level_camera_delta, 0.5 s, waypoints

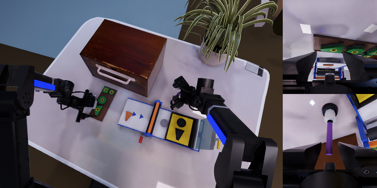R 164 700 287, -33 80 51, -84 -1 -53, 38. L -259 773 236, 64 76 -10, 14 1 99, 64. Camera 803, -2 92 39, 100 2 0

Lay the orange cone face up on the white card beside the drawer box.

R487437466498488497515 L492401487504508514501
